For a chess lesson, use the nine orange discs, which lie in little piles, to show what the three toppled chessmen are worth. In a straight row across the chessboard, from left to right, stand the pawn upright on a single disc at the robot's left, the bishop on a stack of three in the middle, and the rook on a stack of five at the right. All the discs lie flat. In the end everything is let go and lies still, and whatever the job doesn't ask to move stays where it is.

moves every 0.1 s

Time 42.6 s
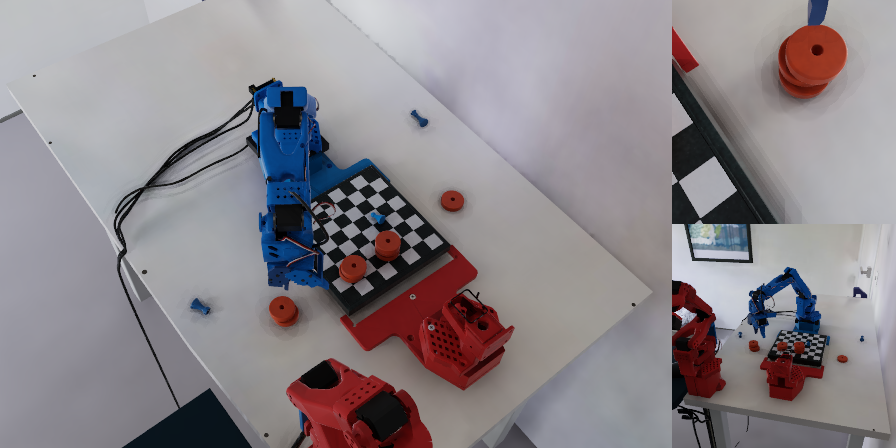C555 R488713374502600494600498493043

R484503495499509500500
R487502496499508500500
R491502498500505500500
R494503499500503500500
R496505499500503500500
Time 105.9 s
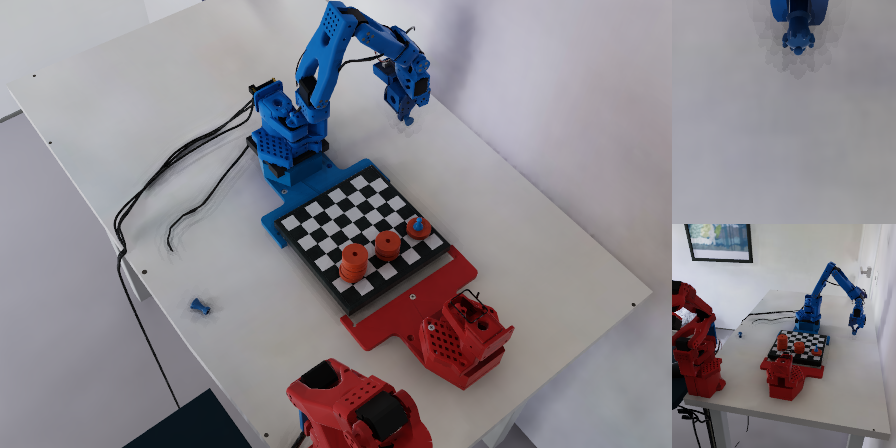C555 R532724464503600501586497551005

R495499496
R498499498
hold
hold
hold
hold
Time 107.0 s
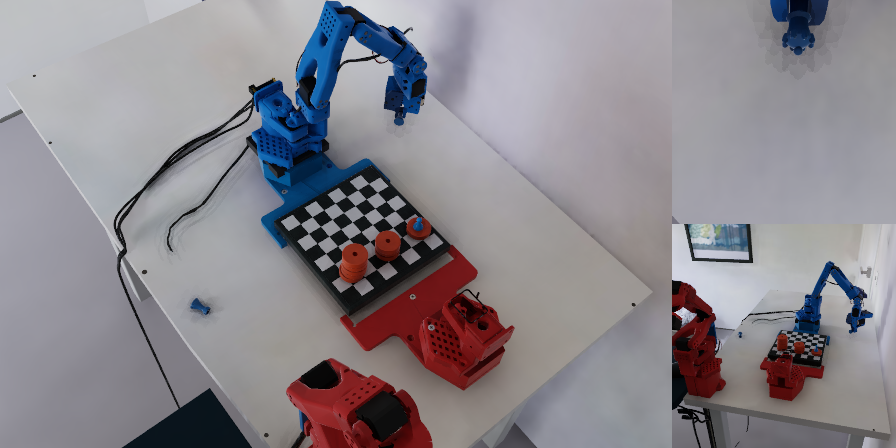C555 R531724462503600501594497467005

R500500501502552501500
R500500501502551501500
R499500501502551501500
R502499498502529499500
R504498493502507497500
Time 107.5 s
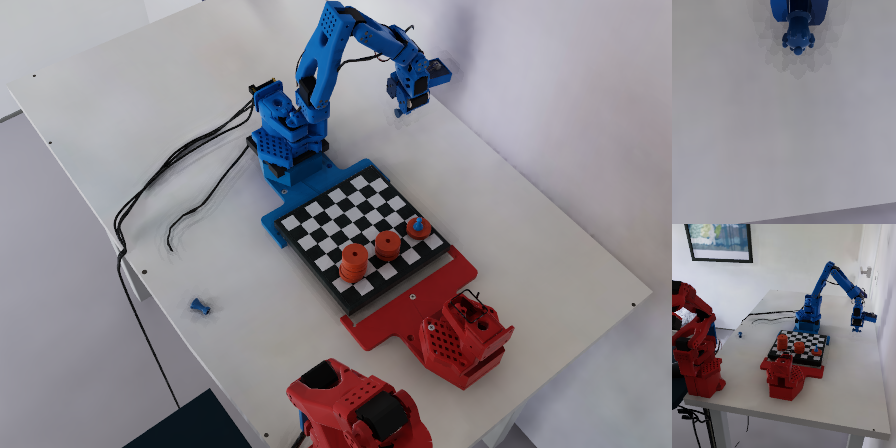C555 R532724462506600502545500411005

R506496486503507493500
R509495479504512490500
R509494476503513490500
R508493475503514489500
R507493475503514488500
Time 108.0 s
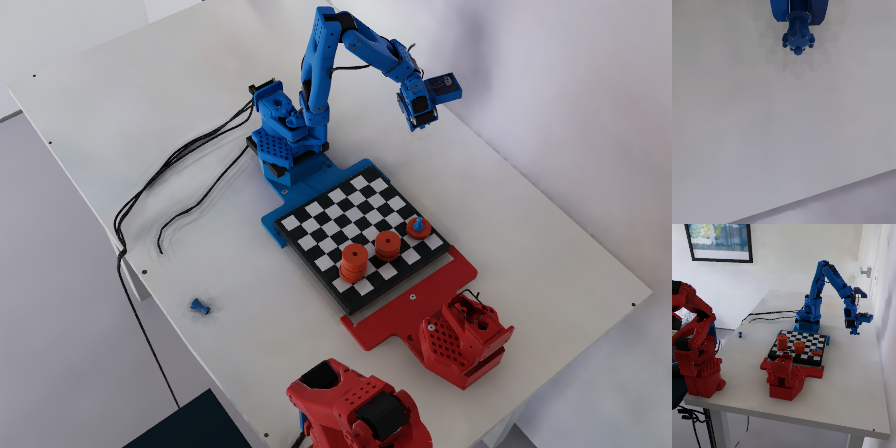C555 R537720450526596505523499403005

R505494474502514489500
R504494473501515489500
R503493473501515489500
R501493473500514488500
R500494473500514488500
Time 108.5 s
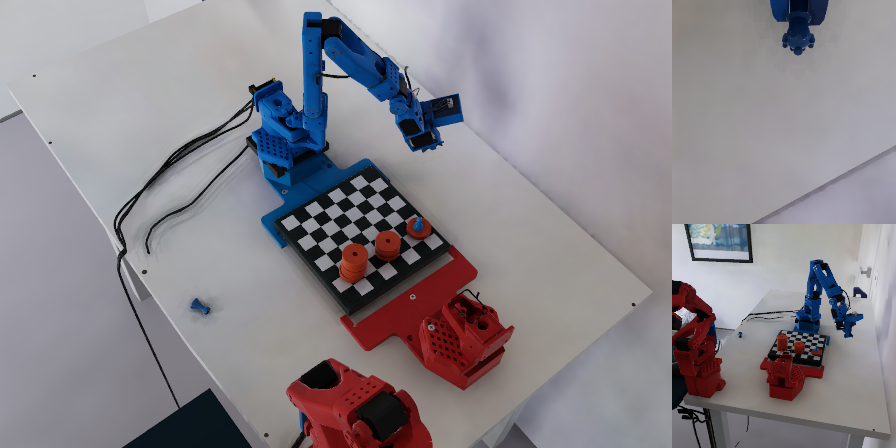C555 R539717436548588497496499400005

R497494473499515489500
R496493473498514488500
R495493473498514489500
R494493473498515489500
R492493473496514488500
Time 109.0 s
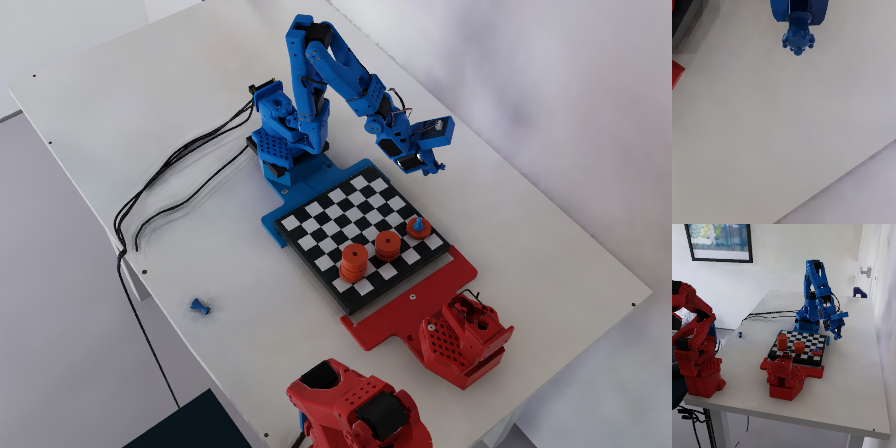C555 R538713421563574478469498405005

R490493474496514489500
R489494475496514490500
R488493475495514490500
R486493475494514490500
R485494476494515490500
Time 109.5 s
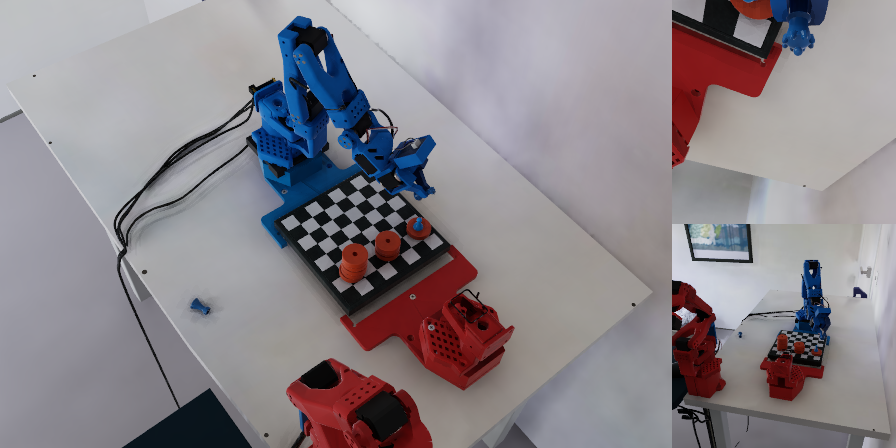C555 R532708406569555453444499417005

R483495477494514491500
R481495478493514492500
R481496480493513492500
R484497484494511493500
R488499489496508496500
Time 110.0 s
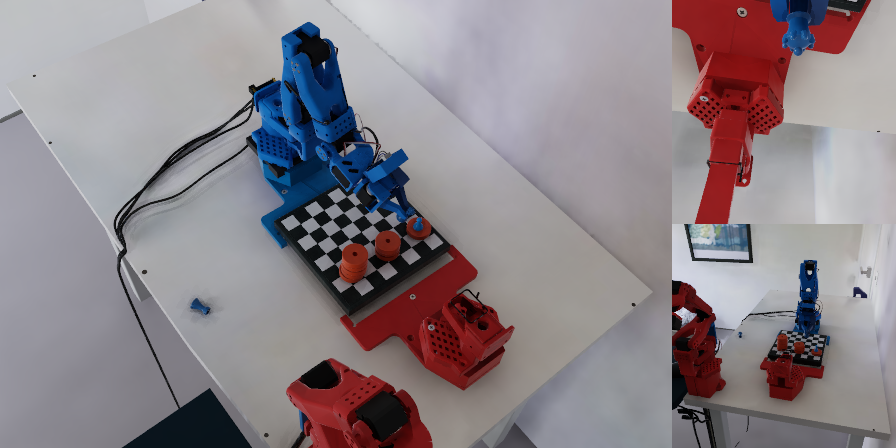C555 R524704395563536431426499433005

R490502492496506496500
R491504493495506496500
R491505494496505497500
R494504495496504497500
R496503497498502499500
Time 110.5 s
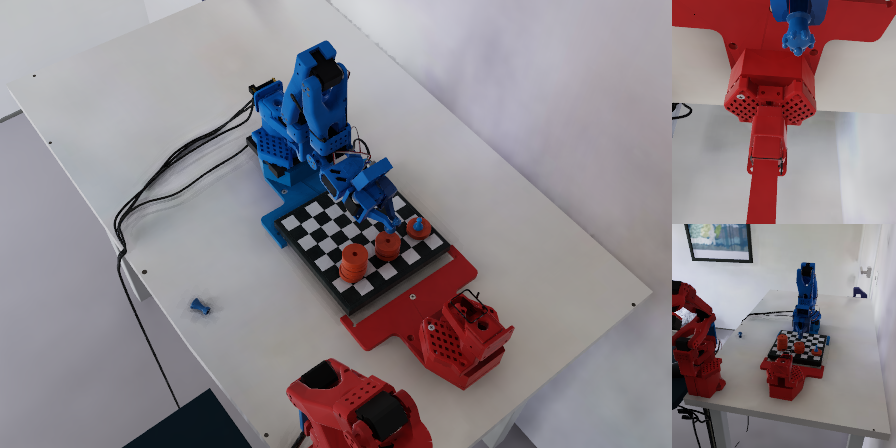C555 R519706392558527423420499440005

R498504498498501499500
R499506498497501497500
R499507498497501498500
R500506499497501498500
R500504499
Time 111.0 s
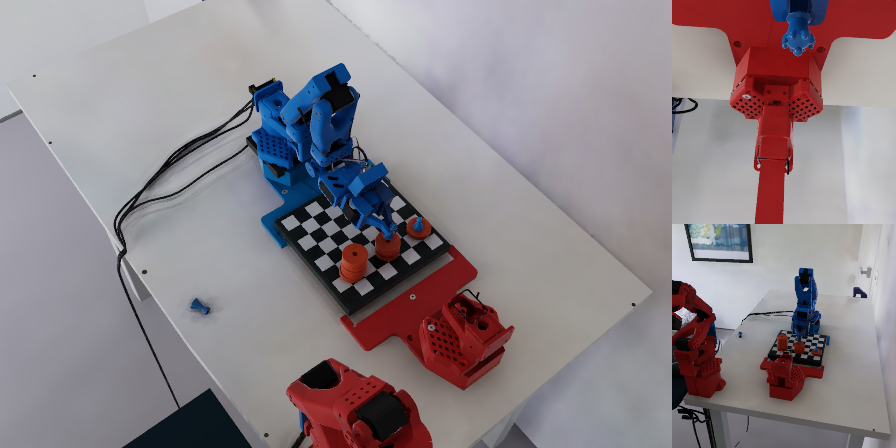C555 R518708392558521421419499441005

hold
hold
hold
R500503500
R500506500
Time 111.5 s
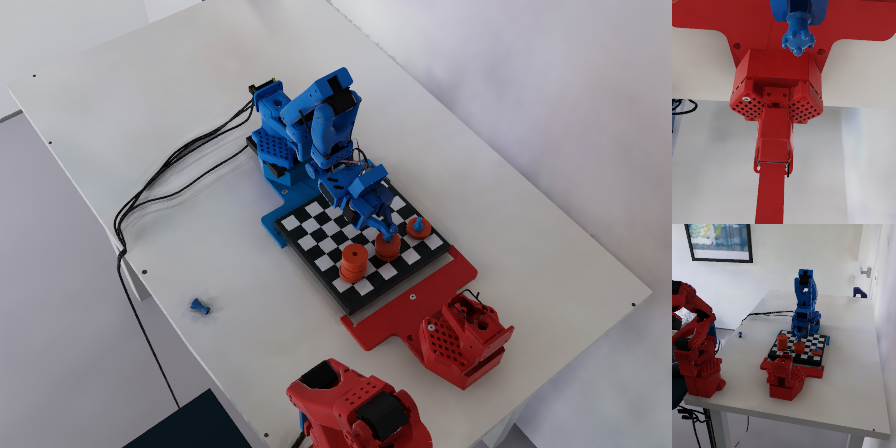C555 R518709392558521421419499441005

R500504500
R501504500
R501506500
R500505500
R500502500
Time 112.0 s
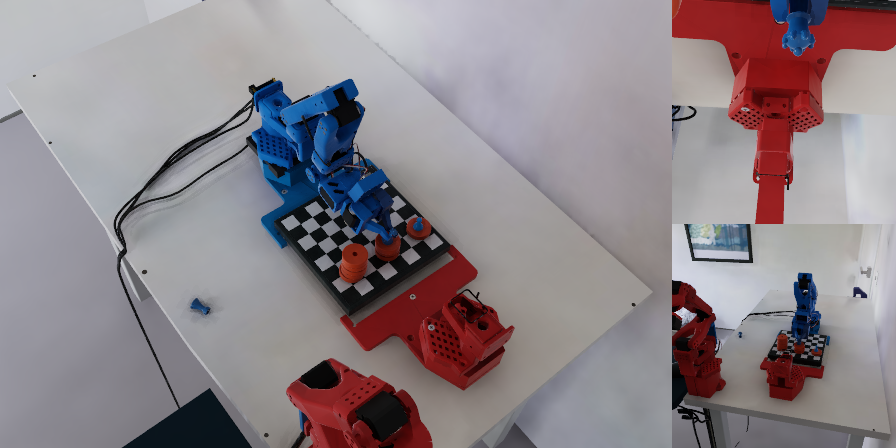C555 R518711392557521421419499441005

hold
hold
hold
R501500500500500499514
R501500500500500499512
R501500501501499499508
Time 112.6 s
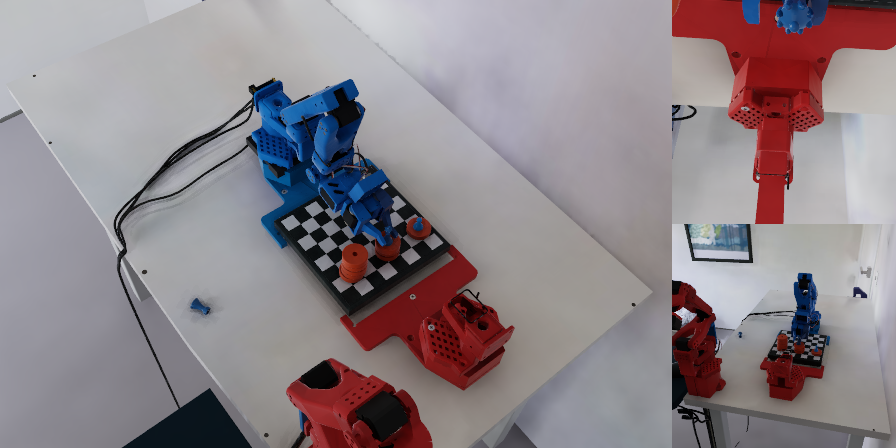C555 R518711392557521421419499441015

R502500501
R499500505503499501500
R496499508505499502500
R492493514510500506500
R488487518514500509500
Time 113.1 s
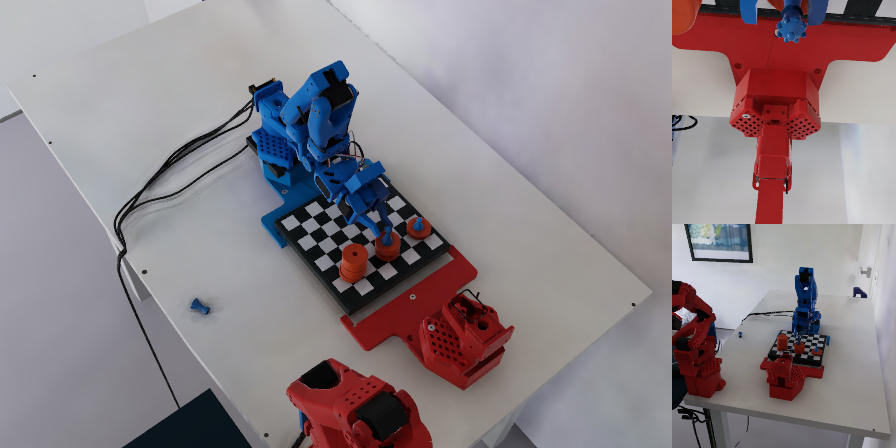C555 R516709395556531423419499441016

R491483510511501509500
R495486502507501506500
R496483499506501507500
R495487499505501507500
R491491492502502510500
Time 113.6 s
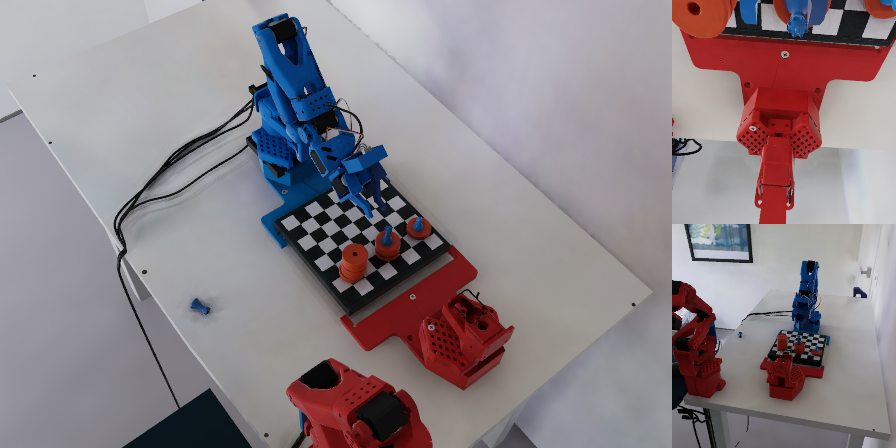C555 R513702396549550428419495441016

R487499486504503516500
R485501482503503516500
R482506482505503517500
R480508482506502518500
R478507482507502517500
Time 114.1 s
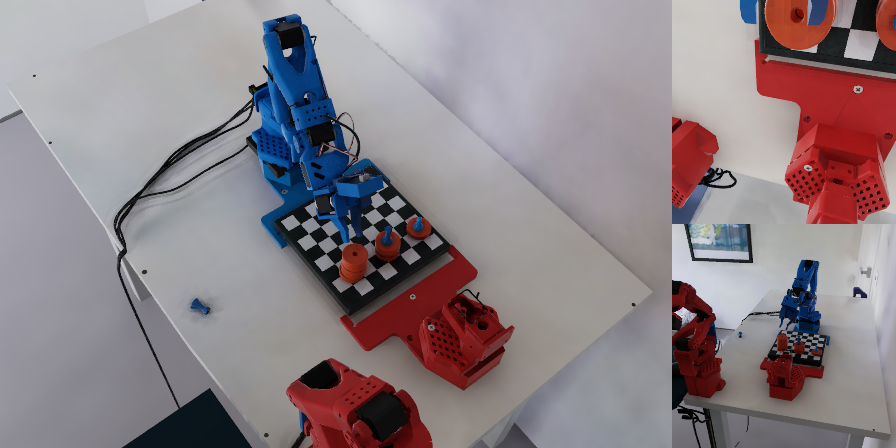C555 R504703386527566430422472444016

R476508483509501516500
R474508484509500516500
R472508485510500515500
R470508486512499513500
R469508488513498512500
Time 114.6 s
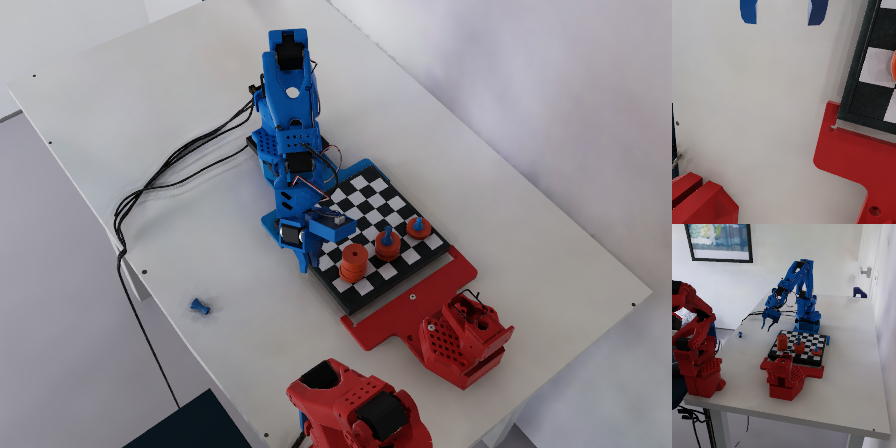C555 R489708377505583444433462437016

R468507490513498510500
R480505494508499506500
R479505495508499505500
R471508496514497506500
R475505496510498504500
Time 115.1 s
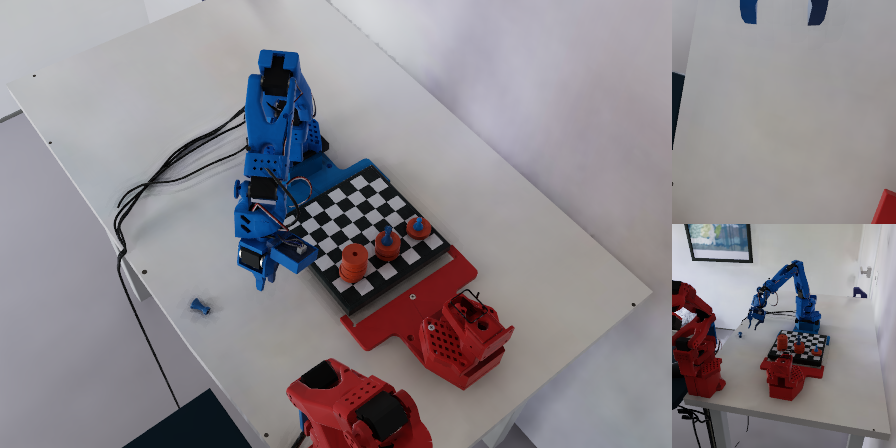C555 R475711373496592461440467427016

R476505498509497503500
R469507500513496502500
R471505500511498501500
R476505501509497500500
R479507502509497499500
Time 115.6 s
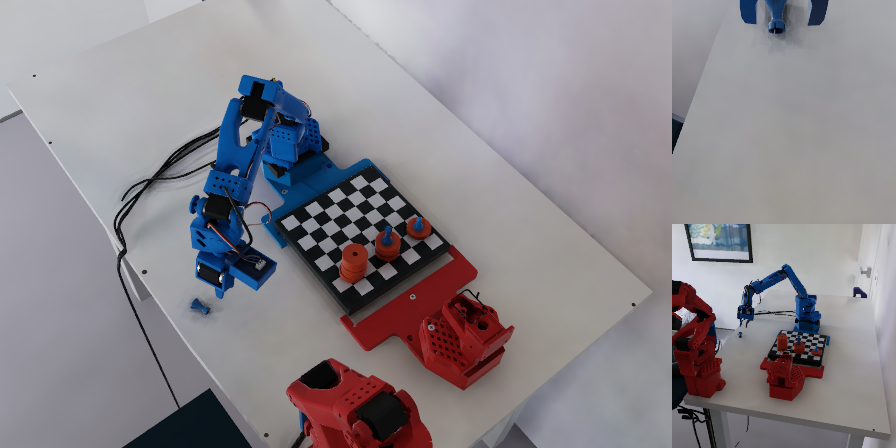C555 R461714373495598479447479418016

R481507502507498499500
R485505502505498499500
R488504503504499499500
R493502502503499499500
R497504501
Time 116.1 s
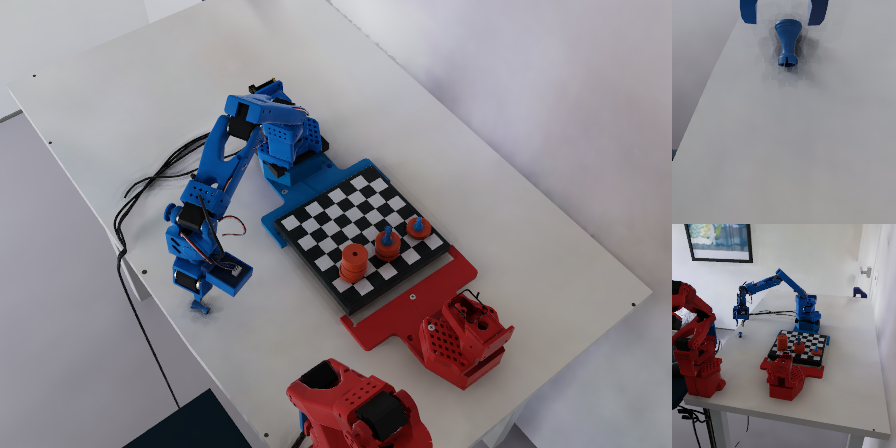C555 R455717373496599486449486415016

R497506501
R496506502502500499500
R497506502
R497506502502500499500
R497506501
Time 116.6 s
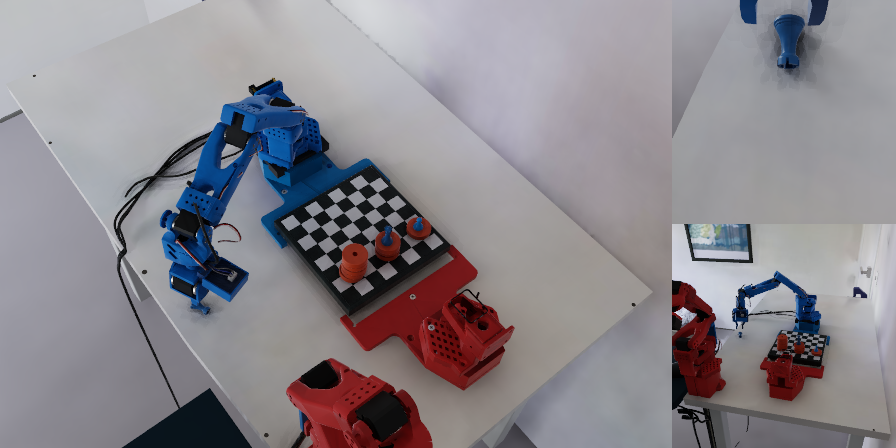C555 R453720373497599487449487415016

R498503501
hold
hold
hold
hold
R500507501501499500500
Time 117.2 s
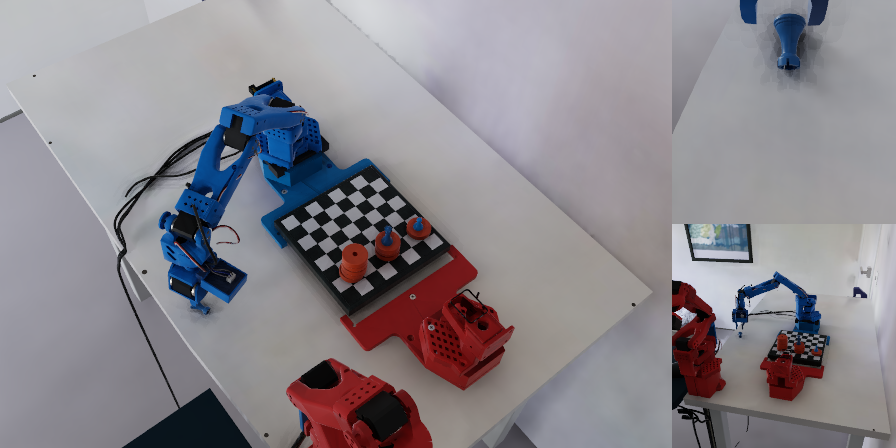C555 R453721374497599488449489415016

R499512501
R499510501501499500500
R499506498
R499507498
R499508499500499500500
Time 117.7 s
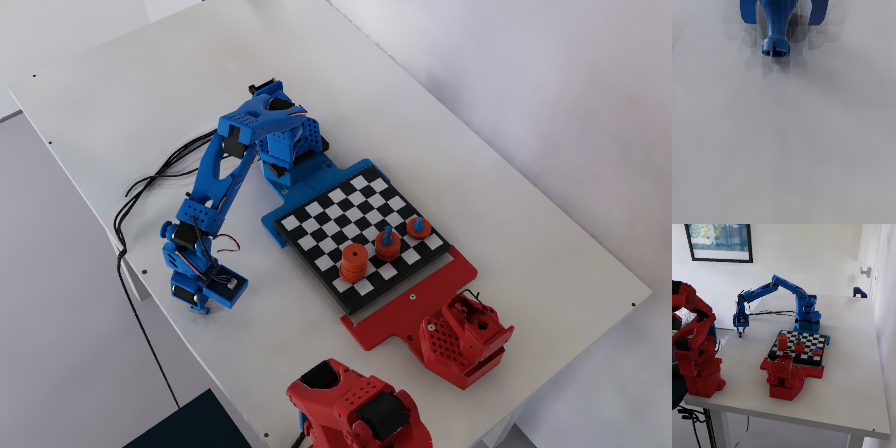C555 R453726374498600491451491414016

R499506498
R499506498
R499507499
R499506499
R500503499
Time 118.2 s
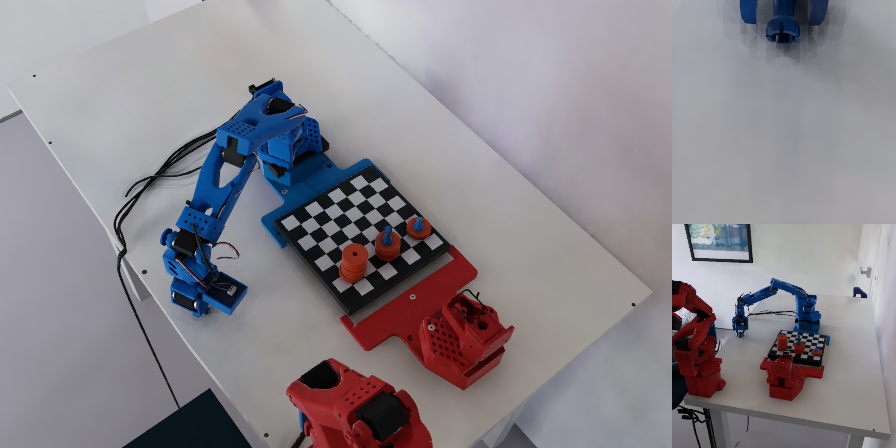C555 R452729374498600491451491413016

hold
hold
hold
R500500499500500500495
R500501500500500500495
R500500500500500500494
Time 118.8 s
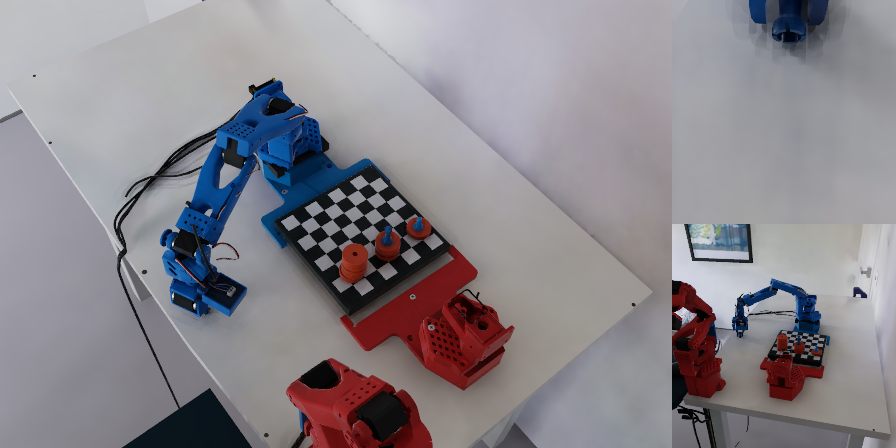C555 R452729373498599490451490413011

R501500500500500500495
R500500500500500500495
R501500501501500500495
R501500500500500500495
R500500500500500500495
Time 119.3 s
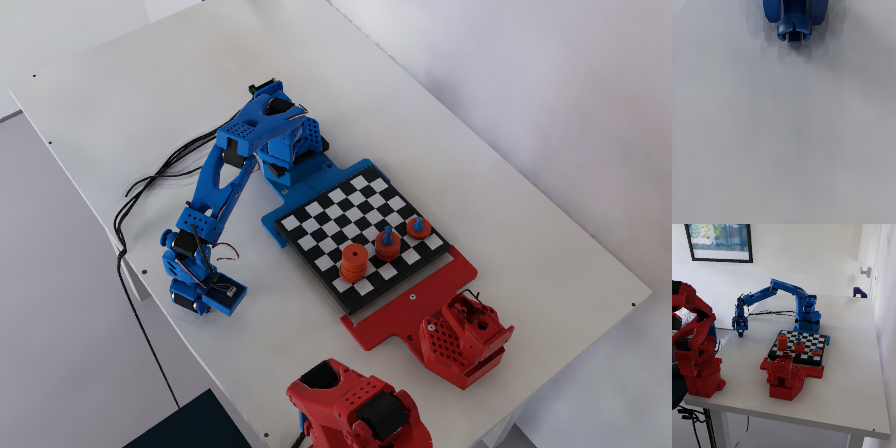C555 R452729373498599490451490413008

R501494500500499500506
R500488500
R500485500
R500484500
R500491500
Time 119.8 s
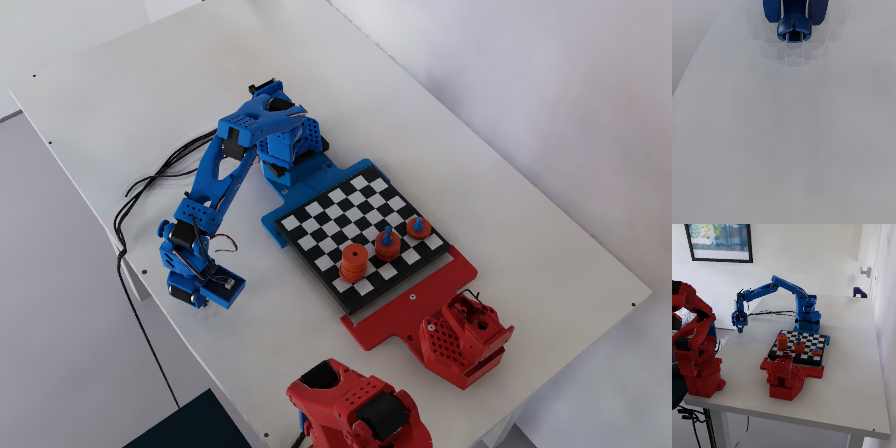C555 R452724373497599489451489413008

R500497499
hold
hold
R505497498498502501500
R509496498495503501500
R517493496490506503500
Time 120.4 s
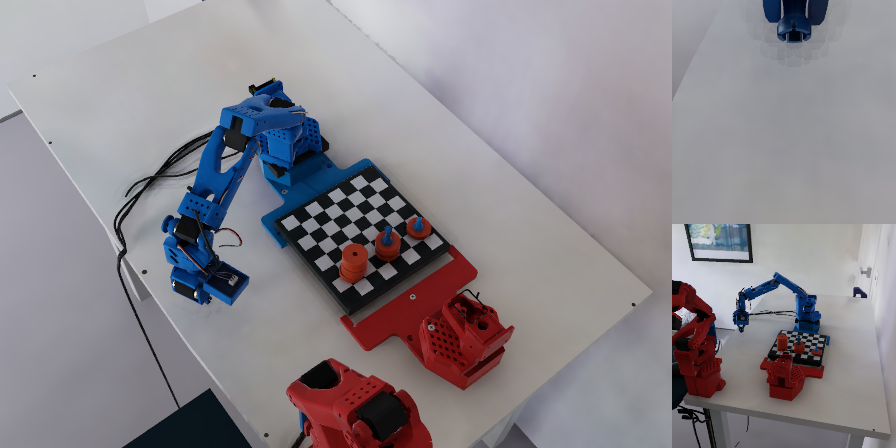C555 R454723373496599485448485416008

R524491495487508502500
R527491496486508501500
R526491497484508500500
R527490499484507498500
R527490500484507496500
